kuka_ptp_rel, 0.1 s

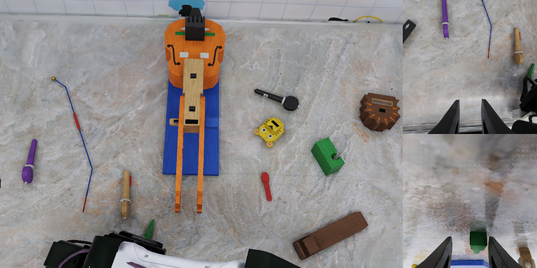R joints 75 133 104 -62 29 -88, 195 93 18, 47 -16 -87, 30 95 -1, 32. L joints 6 69 80 -83 8 4, 229 306 237, 33 -11 -94, 1 -99 12, 18. Camera 1 8 841, 47 -2 -88, 1 -100 2

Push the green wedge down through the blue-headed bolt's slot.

R: PTP_REL {A1 -0.02, A2 -0.03, A3 -0.04, A4 -0.05, A5 0.00, A6 0.01}
R: GRIP(32.7)
L: GRIP(17.6)
